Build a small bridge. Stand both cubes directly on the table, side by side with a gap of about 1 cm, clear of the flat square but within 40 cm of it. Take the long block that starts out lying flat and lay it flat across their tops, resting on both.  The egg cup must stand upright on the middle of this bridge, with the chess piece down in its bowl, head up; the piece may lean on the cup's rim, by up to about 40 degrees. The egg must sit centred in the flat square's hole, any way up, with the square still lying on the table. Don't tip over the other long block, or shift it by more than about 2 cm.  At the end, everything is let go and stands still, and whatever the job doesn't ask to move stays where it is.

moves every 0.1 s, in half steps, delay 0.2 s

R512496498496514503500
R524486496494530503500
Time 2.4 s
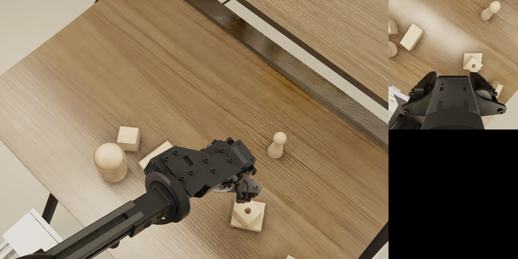C564 R510662304503599517402500520051

R532502497490536503500
R540518494490538503500
R536532495489538506500
R535532493488540504500
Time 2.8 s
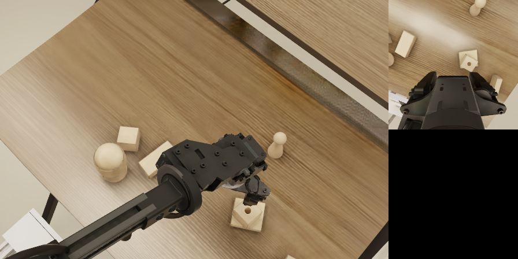C564 R513663304503599512407498537051

R524518496494522501500
R520516499496520499500
R522518499496526499500
R520518499494524501500
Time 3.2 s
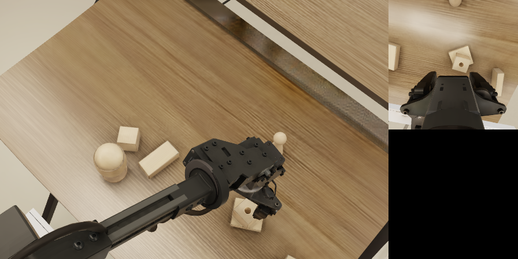C564 R517669303501600505417498555051

R516508498496514499500
R508508497498512498500
R504508497498516498500
R504512497496516499500
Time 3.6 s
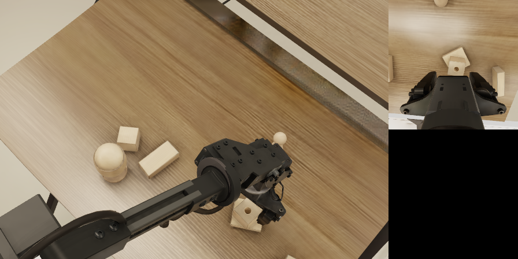C564 R520673302500600502424499565051

R504512497498514498500
R502510498498514500500
R497512496496514501500
R497508496496510501500
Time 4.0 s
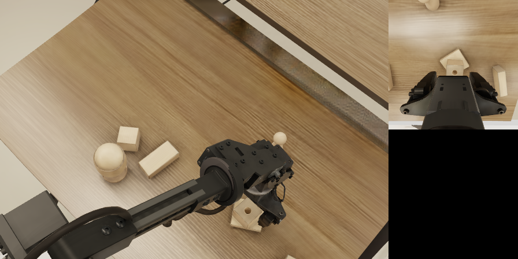C564 R521675303501600501430500571051

hold
hold
hold
hold
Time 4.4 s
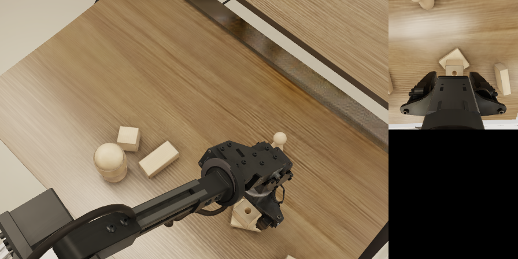C564 R520676302500600500433500574051

hold
hold
hold
R500516500500498500500
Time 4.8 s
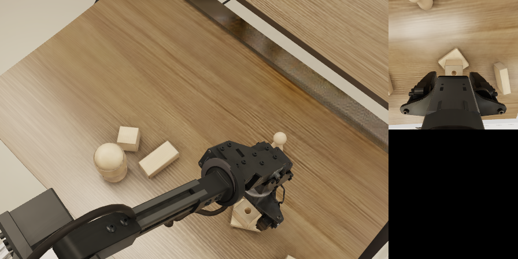C564 R520676302500600499434501575051

R498534500500496500500
R496540501
R498536498
R500524500
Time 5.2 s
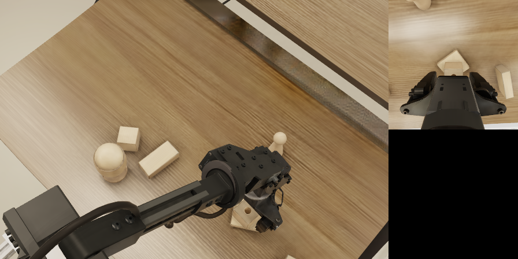C564 R521680302501600499434501575051

R498518500
R498510500500498500494
R500504500500498500494
R500502500500498500488
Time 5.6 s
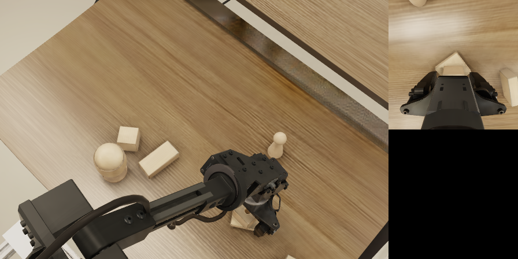C564 R520684302500600499434501576050

R500500502500500500488
R500502500500500500488
R500502500500498500488
R500500502500500500488
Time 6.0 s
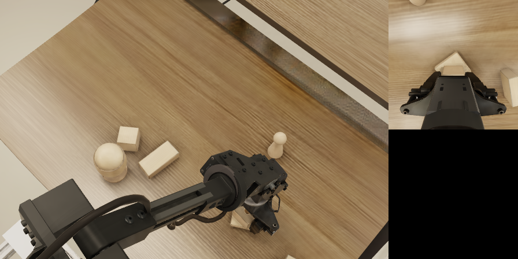C564 R520684301500600499434501576035

R500500500500500500488
R500502500500500500494
R500500500500500500494
R505482503500500500494
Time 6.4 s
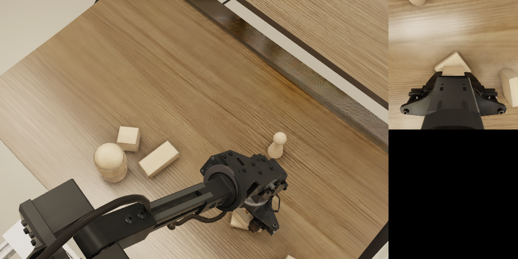C564 R520685302500600499434501576031

R511466504500500500504
R507462531500492500500
R507462562502482498500
R502474556502482498500
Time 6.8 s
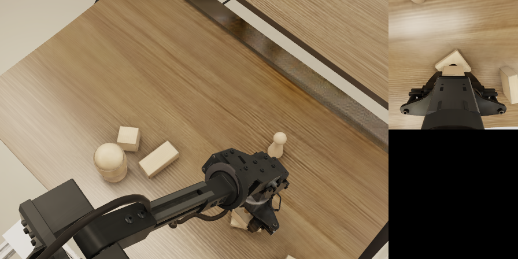C564 R520683302498600498434501575031

R490486558500482500500
R486490567500480500500
R481490578500476500500
R484492555500484500500
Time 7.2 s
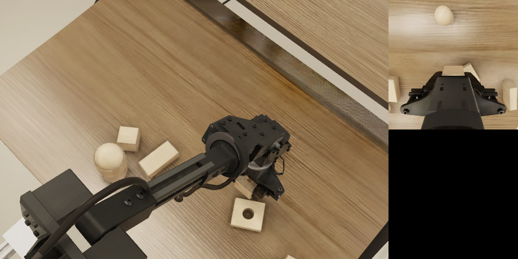C564 R521678313500600499426501568031

R477494550500484500500
R466494558500482500500
R460494569502478500500
R469494549500484500500
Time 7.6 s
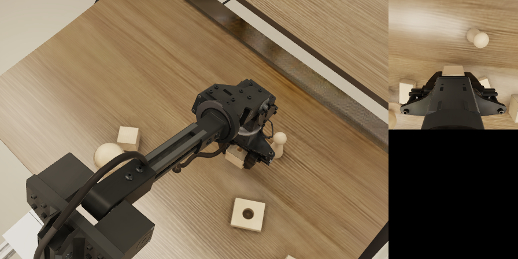C564 R517677324500600498419501558031

R462496540500484500500
R450498544500480500500
R441496551500478500500
R455496537500484500500
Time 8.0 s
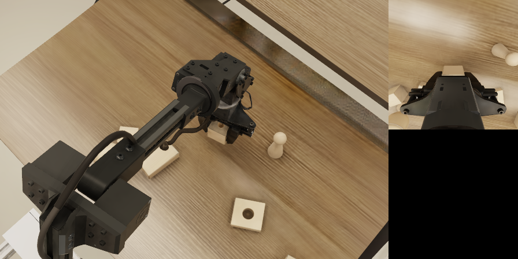C564 R510677333500600499412501547031

R451498525500486500500
R439498523500484500500
R429500527502480500500
R445498522502484500500
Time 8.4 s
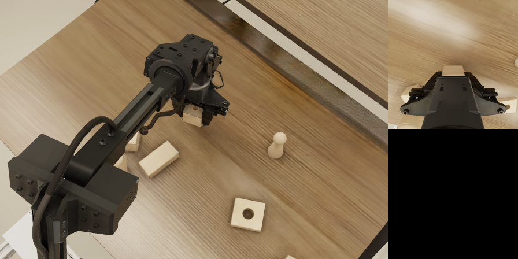C564 R501678340500600498407501537031

R445502510500484500500
R442504505502484500500
R444506502502484500500
R448498506502486500500
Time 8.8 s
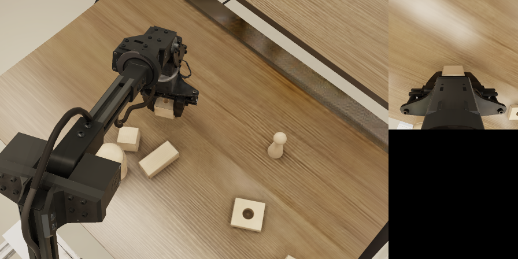C564 R490680343500600497403501525031

R462496506502492500500
R476504504502492500500
R484508502504492499500
R490510500502494500500
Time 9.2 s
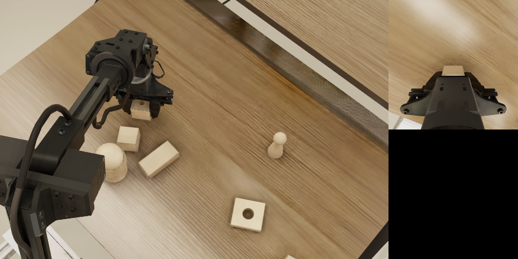C564 R481681344500600497402501517031

R490510500500494500500
R490510500
R490510500502494500500
R492512499500494500500
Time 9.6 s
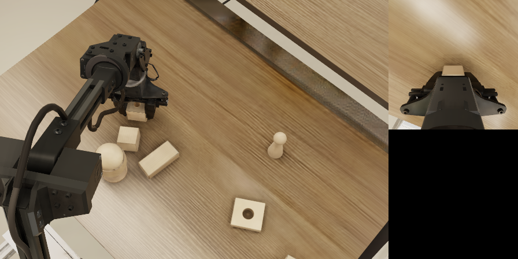C564 R479683344501600499401501515031

R492508499
R494504499
hold
hold
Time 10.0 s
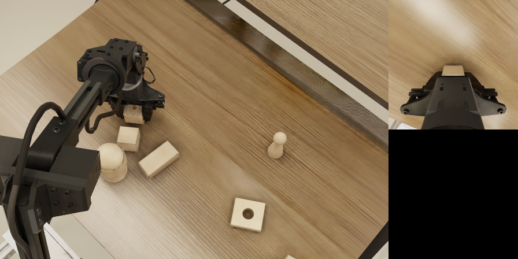C564 R478685344501600499401501513031

hold
R495506497
R493510493
R495508493
R498504498
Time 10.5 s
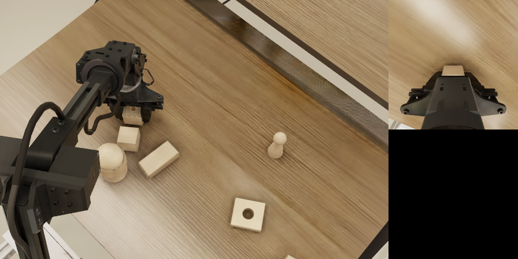C564 R477686343501600499401501513031

hold
R500502500
R500502500500498500514
R500500500500500500513
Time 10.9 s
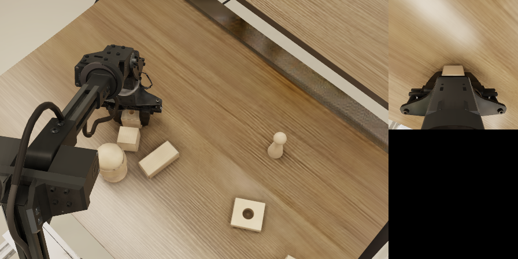C564 R477687343501600499401501512031

R500500500500500500508
hold
hold
hold
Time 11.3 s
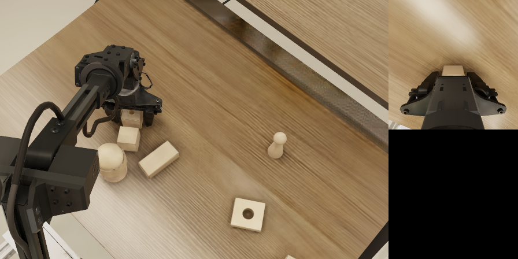C564 R477687343501600499401501512042

R501482504
R503466510
R503454510
R501444510
R510442497504514499508
R519446489506530499508
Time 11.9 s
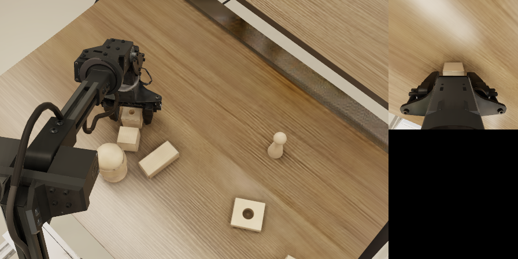C564 R477684343500600496401501512042

R529458475504538499505
R537468466502538500500
R542480459500540500500
R542486457500540500500
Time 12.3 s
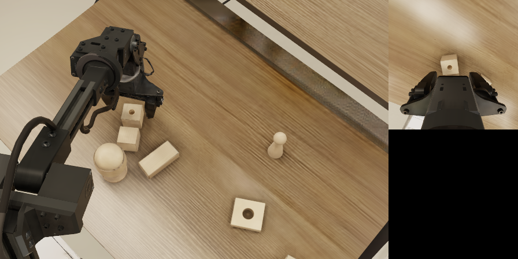C564 R479675341500600499404501528050

R540496458502540500500
R540504460502540500500
R527502476502524500500
R520508485502522500500
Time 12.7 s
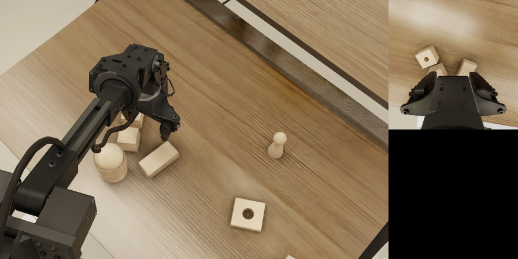C564 R486675332500600497415501552050

R516516487504526499500
R516518483502524500500
R512510488500516500500
R507510495500514500500
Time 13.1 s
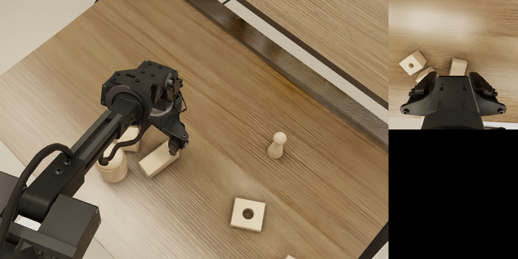C564 R489678329500600498424501565050

R506512499502514500500
R506514497502512500500
R505514495500514502500
R503514495498514502500
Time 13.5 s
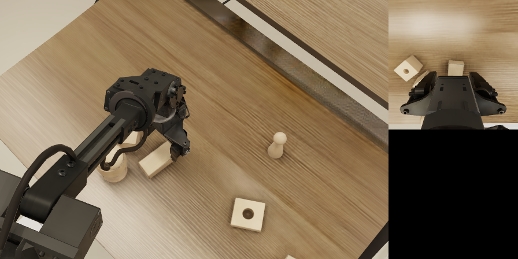C564 R490679329501600499429501571050

R506516497500514502500
R504512499500510500500
R504506497500506500500
hold
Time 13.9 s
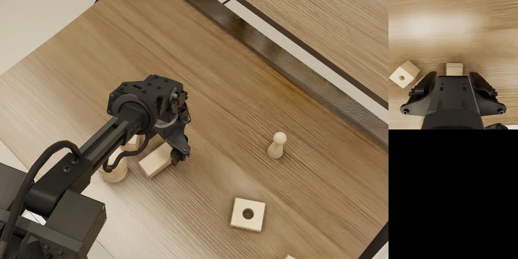C564 R490682328501600499434501575050

hold
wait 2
R502508500
R502516500
R500518498
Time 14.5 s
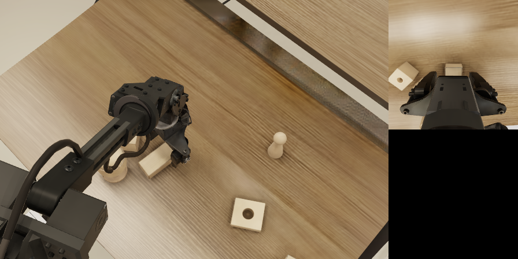C564 R491683328501600499435501576050

R500512498
R500510498
R500514498
R500514498
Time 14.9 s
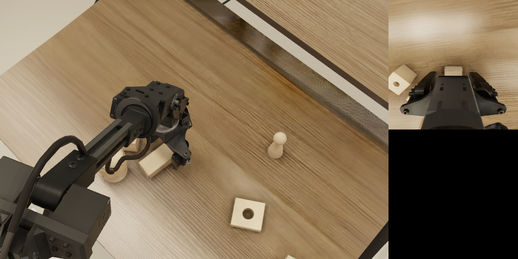C564 R491686328501600499436501576050

R500512498
R500510500
R500506500498502502494
R500504498498502502494
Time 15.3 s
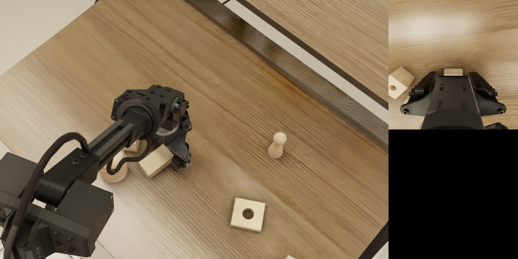C564 R491688328501600499436501576050

R500502498500502500488
R500500500500502500488
R500500500500502502488
R500500500500500500488
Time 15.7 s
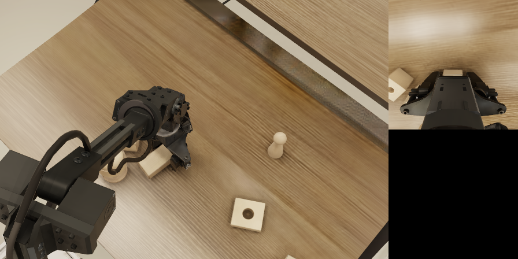C564 R491689328501600499436501577039

R500500500500500500488
R500500500500500500488
R500500500500500500494
R500500500500500500494
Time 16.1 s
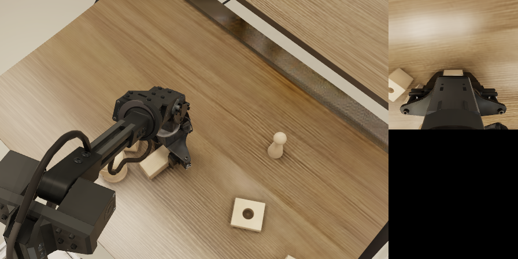C564 R491689328501600499436501577029

R500500500500500500494
R500500500500500500504
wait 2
R503482506
R505464509
R505452519500486500500
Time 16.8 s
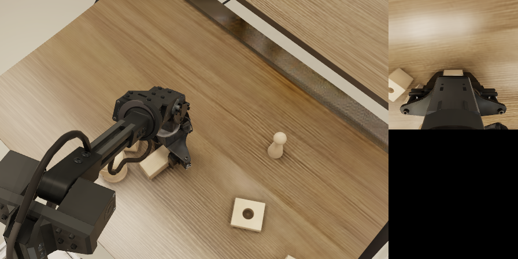C564 R491689327501600499436502577029

R509444533504470499500
R505452544504462499500
R498462551504462499500
R486472553504462499500
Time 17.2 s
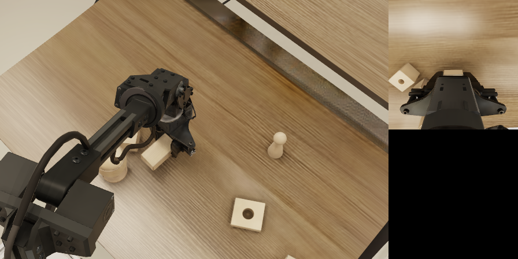C564 R492682331500600497428502569029

R471482551500462500500
R458490543500460500500
R450492534500460500500
R464494519500476500500
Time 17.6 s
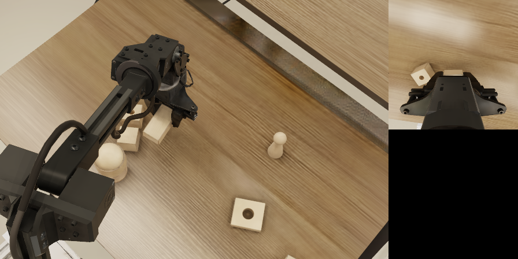C564 R490676340500600499413501549029

R465498509500478500500
R464498503500476500500
R464498503500476500500
R472498502502482498500
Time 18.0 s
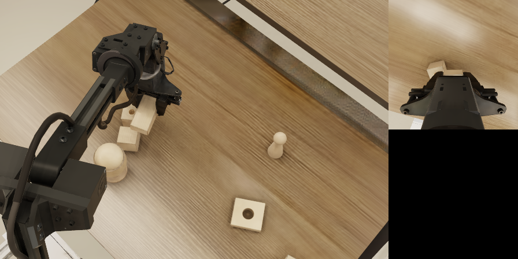C564 R484676343500600499405501532029

R480506499500484498500
R486508500500484500500
R488506502502486500500
R488510498502486500500
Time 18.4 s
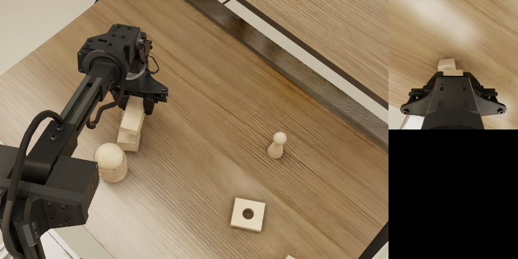C564 R480677343500600498402501521029

R486510498502484500500
R488510500500486500500
R490506501500492500500
R494500501
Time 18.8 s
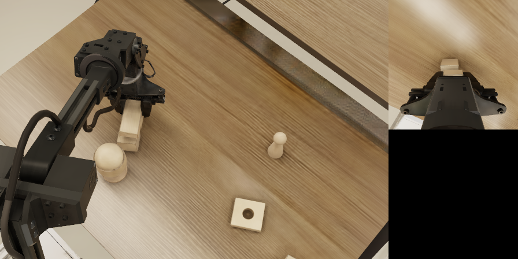C564 R478679343500600499401501513029

R496500501
R496500501
R496498501
R496500501
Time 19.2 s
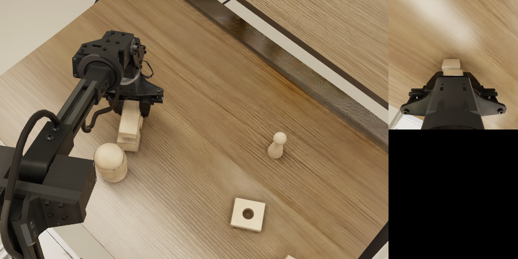C564 R478679343500600499401501511029

hold
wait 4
R498504498
R496508499
R498510498
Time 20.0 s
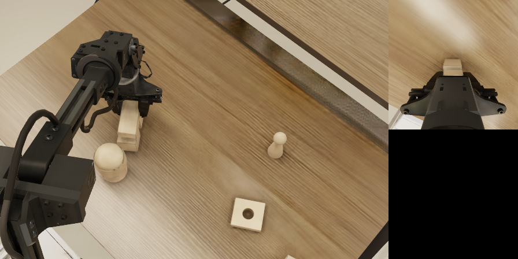C564 R477680343501600499401501510029

R500508498
R500506498
hold
R500502500500502500514
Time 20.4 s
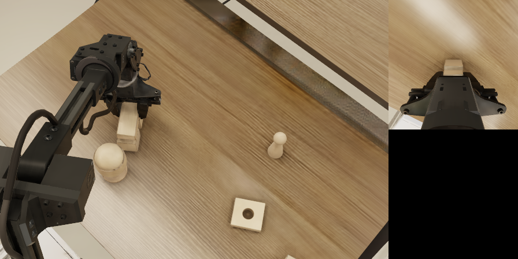C564 R477681343501600500400501510029

R500502500500502500514
R500504498498502500509
hold
hold
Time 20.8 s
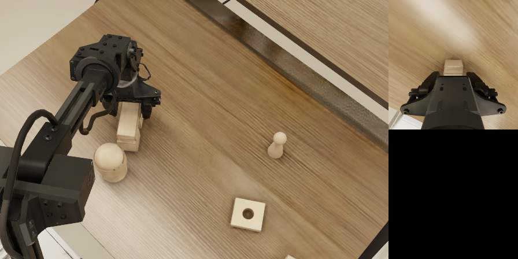C564 R477681343501600500400501510041

hold
R503472504
R503444510
R495434481504500499509
R486432447508500499509
R482444434504500499505
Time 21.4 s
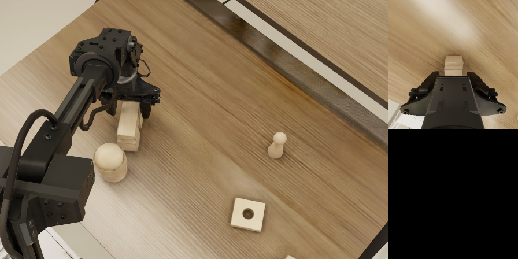C564 R477677342500600497400500510043

R482460444
R485472454
R488478463
R491482469
